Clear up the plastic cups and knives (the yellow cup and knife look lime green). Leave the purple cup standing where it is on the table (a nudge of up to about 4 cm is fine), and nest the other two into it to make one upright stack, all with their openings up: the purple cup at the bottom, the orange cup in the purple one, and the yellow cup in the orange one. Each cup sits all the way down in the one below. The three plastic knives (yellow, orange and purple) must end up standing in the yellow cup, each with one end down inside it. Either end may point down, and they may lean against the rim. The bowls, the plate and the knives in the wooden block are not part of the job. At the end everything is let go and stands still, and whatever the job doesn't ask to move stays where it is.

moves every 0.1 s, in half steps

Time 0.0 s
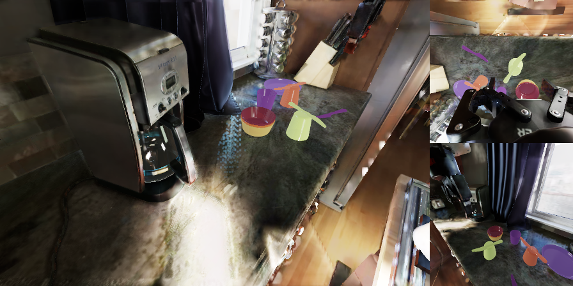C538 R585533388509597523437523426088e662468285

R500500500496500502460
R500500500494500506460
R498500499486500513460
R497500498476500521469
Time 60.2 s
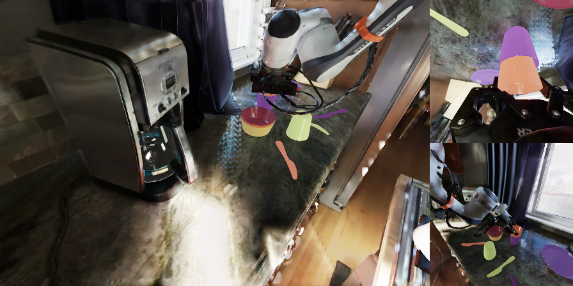C538 R553581449515570570402500520076e615470340

R495524497498498508490
R496522495498498508490
R495522497496498507490
R497520498497500505490
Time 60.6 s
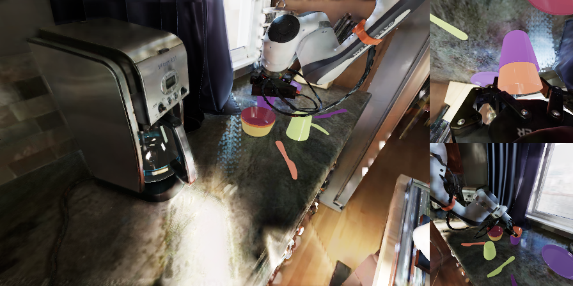C538 R553584449515570569402500520076e615471341

R497514498499500506490
R495510497499498506490
R494506499499498506490
R495504497499498506490
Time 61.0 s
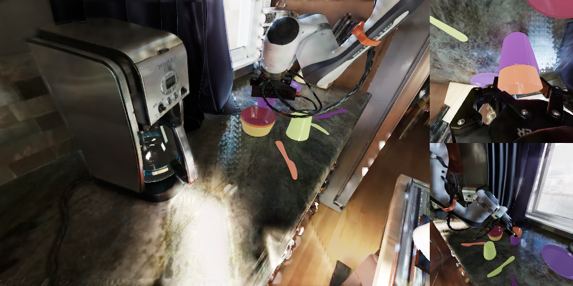C538 R553585449515570570402500520076e614471342

R495504497499498506490
R495504497499498506490
R495504497498500508490
R495504497498500508490
R495506497498500508490
R495506497499498506490
R495506497497498505490
R495506497497498505490
R495506497497498505490
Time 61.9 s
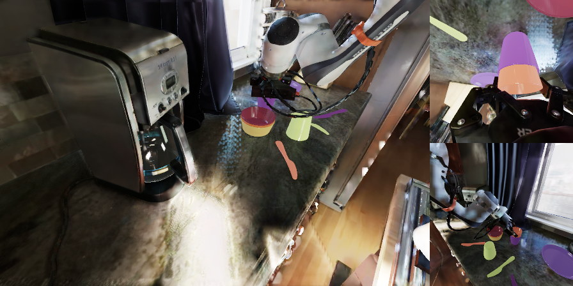C538 R553585449515570570402500521076e614471342

R495506497497498505514
R495506497497498505513
R497504498497500505513
R499504497498500503507
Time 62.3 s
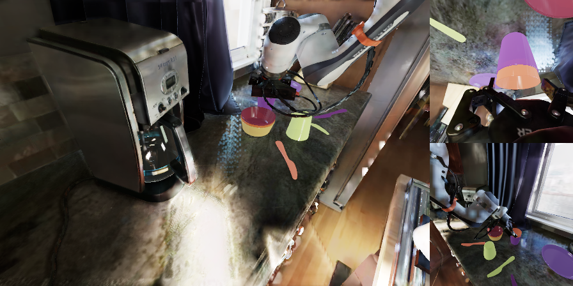C538 R553585449513571569402499520088e614471342

R499502497
R499502495
R499502495
R500502496
R500502496
R500502496
R500502496
R500492496
R502480497
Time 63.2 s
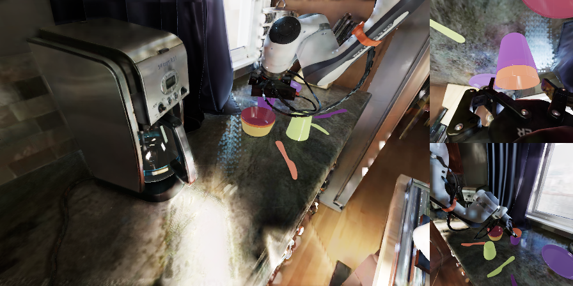C538 R552585449513571569402498520088e614471342

R502450497498500499500
R504422498500500496500
R509418489489500496500
R517428478479502497500
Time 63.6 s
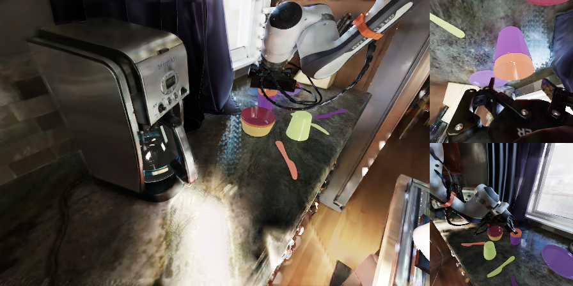C538 R551578449512574566402497521088e616469339

R529450461466504499500
R538470450458504501500
R544486442452504503500
R547494434450504504500
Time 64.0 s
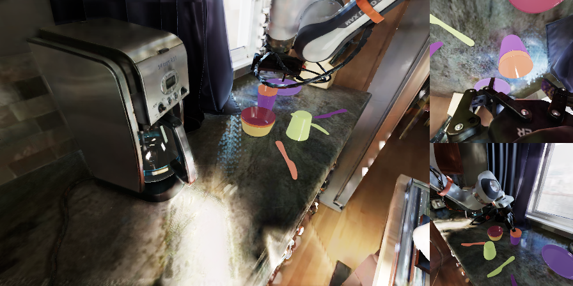C538 R553574445510585551403496525088e619467336

R547498430449504505500
R547498426448504507500
R545498425447504509500
R543496425447502509500
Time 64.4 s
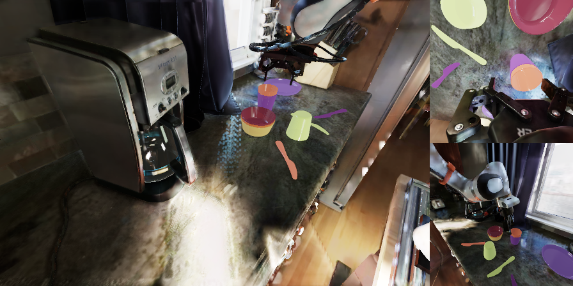C538 R559575436505597524405497531088e622466333

R537496427446502510500
R533494429445502512500
R530494432446502513500
R530494434445502515500
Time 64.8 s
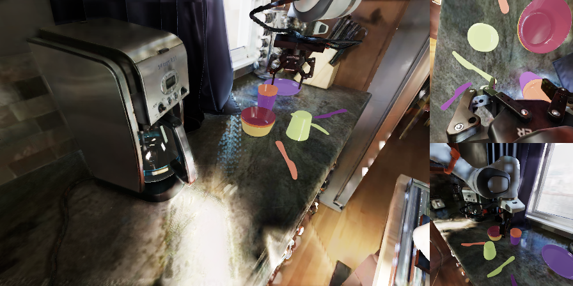C538 R564576427498600498406499535088e624465334

R529496436446502518500
R528500438446502518500
R526502441445502519500
R524504442445502519500
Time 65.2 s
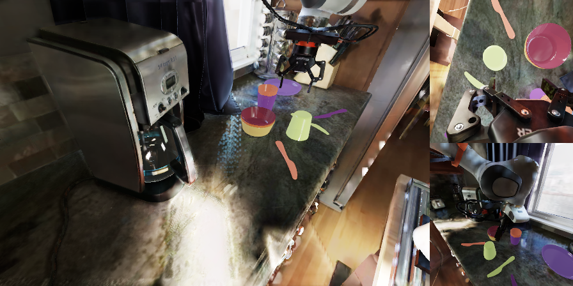C538 R568576418488595473408499539088e625466336

R521504443446502522500
R520504445446502522500
R520504445445502524500
R519502451449502524500
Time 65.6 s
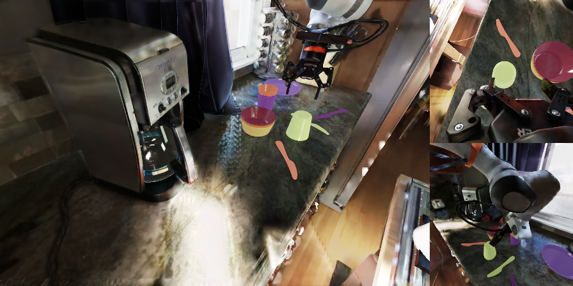C538 R572578411478586453409500542088e626468341

R514500464460502518500
R511500469465502517500
R507496472468500516500
R503494474473498515500
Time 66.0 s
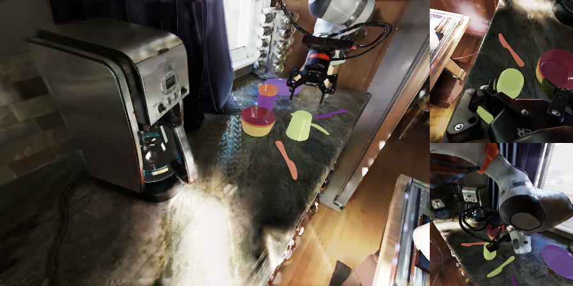C538 R574581406469573439411501545088e626471348

R502496480480498511500
R501500487486498508500
R500500488487498506500
R499496490490496506500
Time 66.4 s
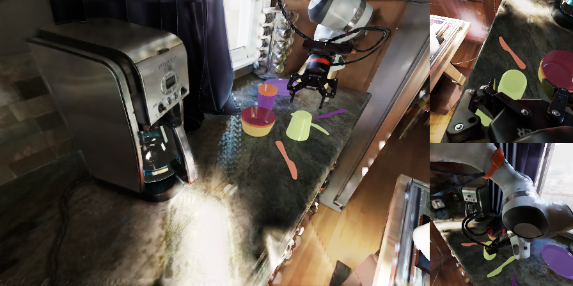C538 R574583405467569436411501546088e626473351

R500496491492496507500
R499496493492496507500
R501492494493498505500
R501490494493498505500
